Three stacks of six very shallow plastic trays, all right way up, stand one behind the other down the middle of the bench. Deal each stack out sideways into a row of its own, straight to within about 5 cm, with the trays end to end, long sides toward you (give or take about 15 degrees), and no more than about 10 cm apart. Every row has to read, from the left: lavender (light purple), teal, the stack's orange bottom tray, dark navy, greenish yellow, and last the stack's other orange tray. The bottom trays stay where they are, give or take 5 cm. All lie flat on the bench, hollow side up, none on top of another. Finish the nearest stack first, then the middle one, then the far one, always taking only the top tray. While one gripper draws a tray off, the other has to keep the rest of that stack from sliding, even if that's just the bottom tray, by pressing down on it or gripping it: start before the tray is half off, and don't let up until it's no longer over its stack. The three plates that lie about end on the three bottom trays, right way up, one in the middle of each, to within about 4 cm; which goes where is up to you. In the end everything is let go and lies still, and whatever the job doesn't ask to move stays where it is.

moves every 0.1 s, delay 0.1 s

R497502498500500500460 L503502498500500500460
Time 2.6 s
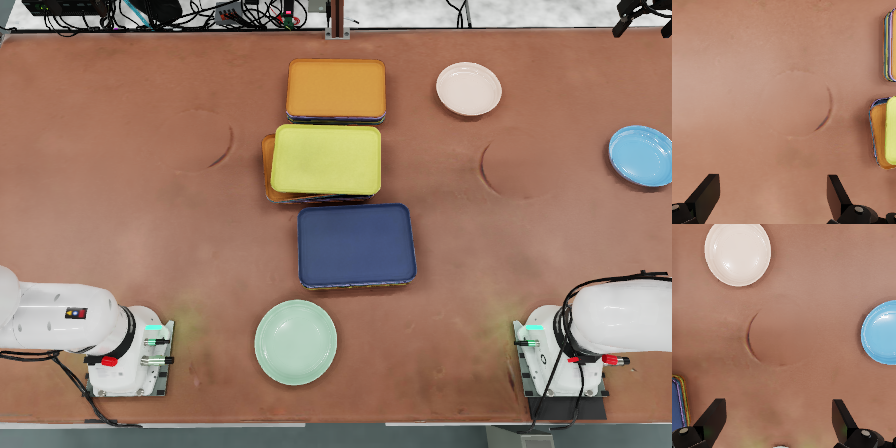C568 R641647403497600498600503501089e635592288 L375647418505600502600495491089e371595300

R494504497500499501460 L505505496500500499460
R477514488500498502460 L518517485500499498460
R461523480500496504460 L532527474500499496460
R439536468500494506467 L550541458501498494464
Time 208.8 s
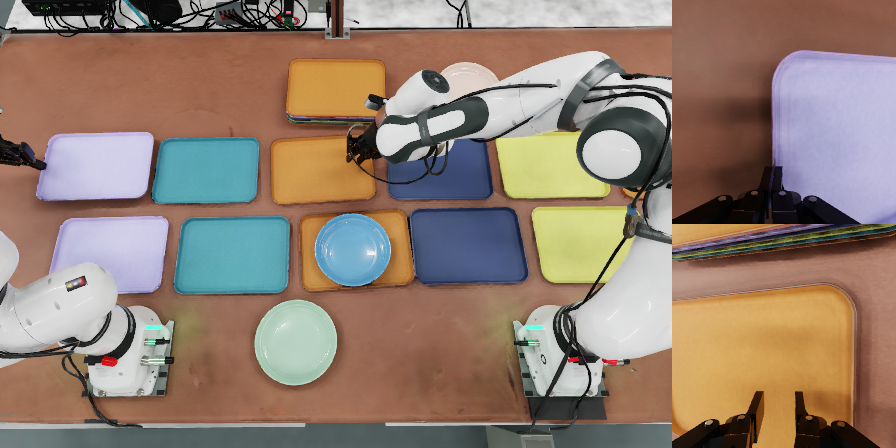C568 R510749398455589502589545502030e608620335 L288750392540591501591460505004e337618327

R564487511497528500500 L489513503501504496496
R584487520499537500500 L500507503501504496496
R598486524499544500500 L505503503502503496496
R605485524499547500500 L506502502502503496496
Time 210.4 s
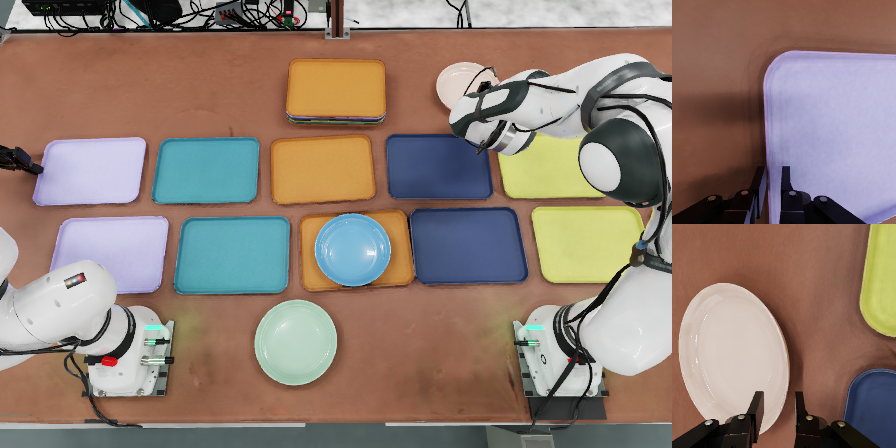C568 R601745436499587549508549413030e607612326 L284755393543590500590457501016e331625330

R504501496498507504500 L491473502500499499505
R502501495498506504500 L495474500500499500505
R503500495498505504500 L517480504499499501505
R502500495498505503500 L537485508
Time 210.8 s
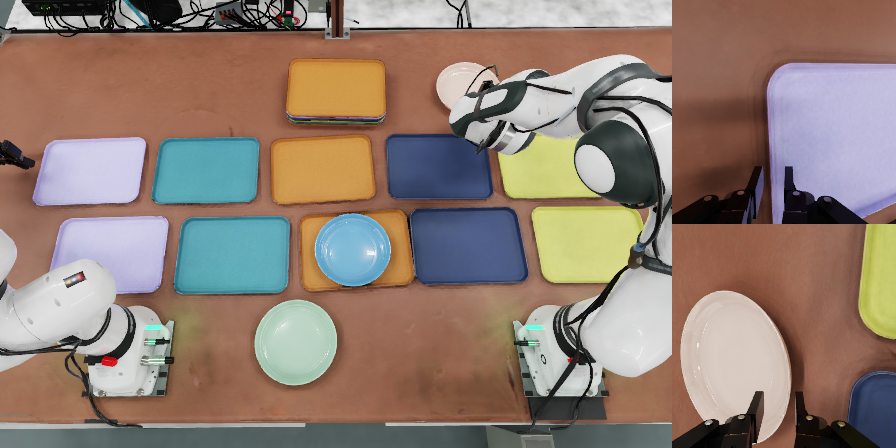C568 R601745436500587549505549413030e606612326 L282749395545590502590455500021e332624329

R502499495498504503500 L565487515
R501498496499502502500 L585488520498498501500
R499498497 L597488523499497502500
R499498498 L600488522500496503500
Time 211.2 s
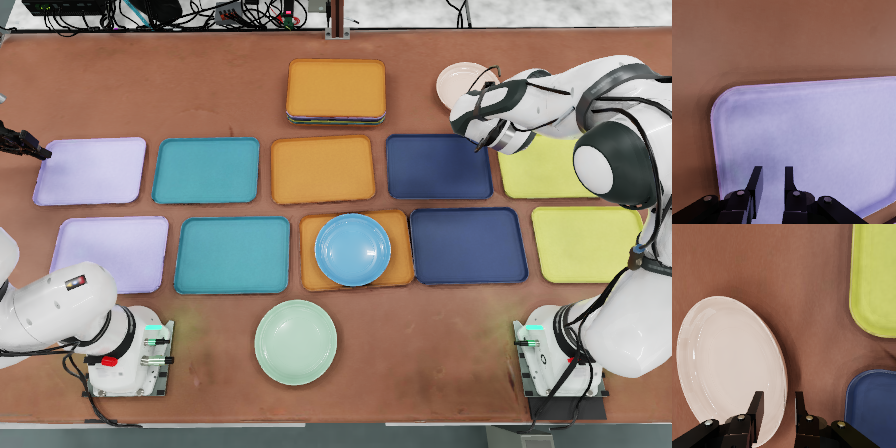C568 R602746436500588548502548412030e606612325 L301747403546589499589454498021e338620330

R499498498 L599488520500496503500
R499498498 L597487518500496503500
R499498498 L595487517500496503500
R499498498 L593488518500495503500
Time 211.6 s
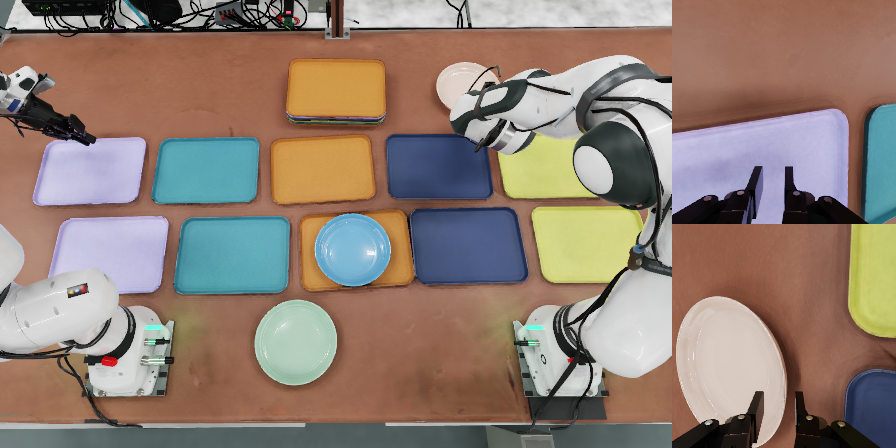C568 R602746436500588548501548412030e606612325 L328745411546589499589454498021e348614329

R500497498 L592489518500495502500
R501497499 L591490519500495502500
R502498499 L590490520500496502500
R502499498 L590490521501496503500
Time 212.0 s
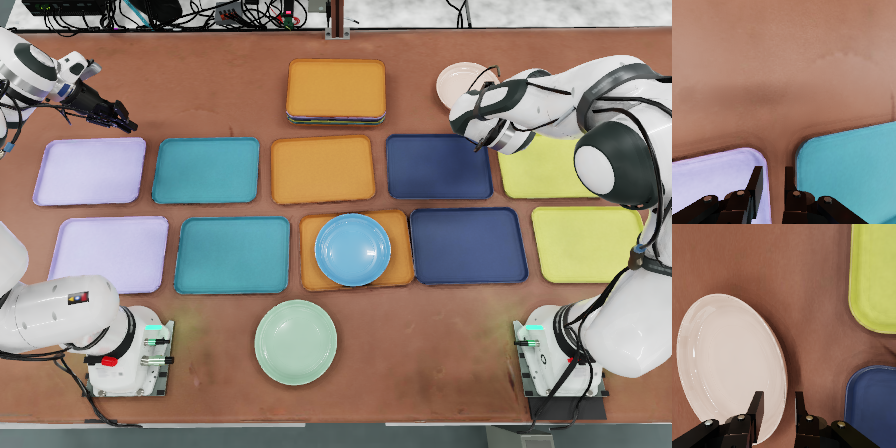C568 R601745436499588548501548412030e606612325 L357742420546589499589454499021e358612329

R502500498 L590490522501496503500
R501500497 L589489523501495502500
R501501497 L589489525501495502500
R500501497 L588490528501496502500
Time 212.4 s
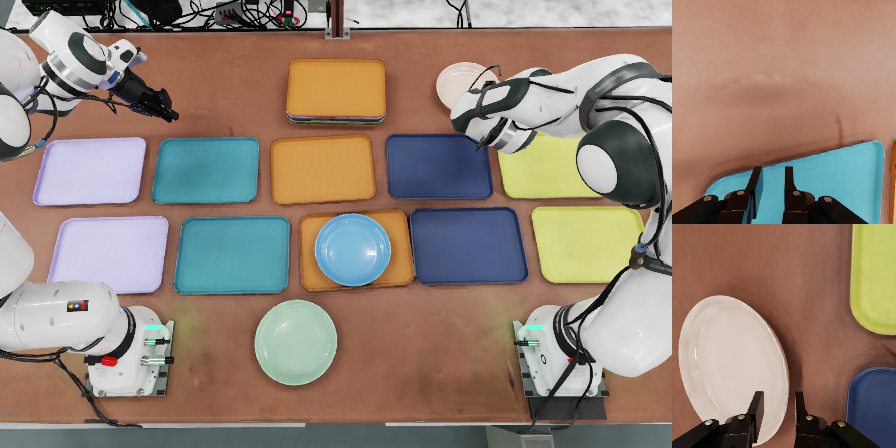C568 R602745436499588548501548412030e607612325 L390739428545589499589455499021e368612331

R500500498 L588493531500496502500
L588497534500496502500
L588501536500496502500
L587503538500497503500
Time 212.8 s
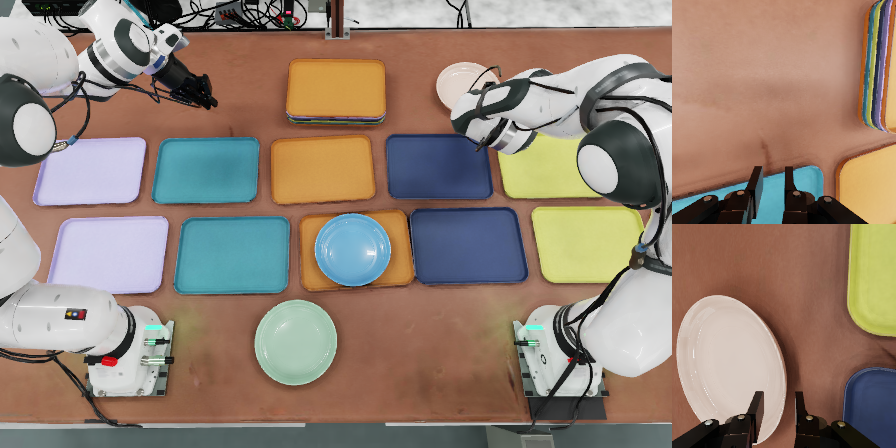C568 R602745435499588548502548412030e607612325 L419734435546589499589454500021e376615334

L587504539501497503500
L587503540501498504500
L587503540501498504500
L588502540501498504500
